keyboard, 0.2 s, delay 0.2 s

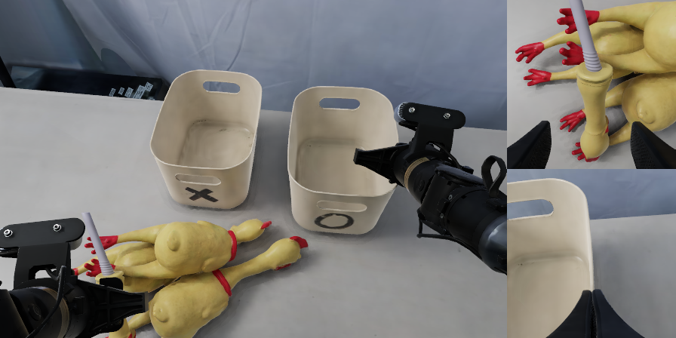R 237 491 413, 9 59 80, 99 6 -15, 3. L -200 475 164, -6 91 42, 99 1 12, 56. Camera 651, 0 79 61, 100 0 0

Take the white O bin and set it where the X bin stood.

R> f2 q1 x3 L> a1 f6
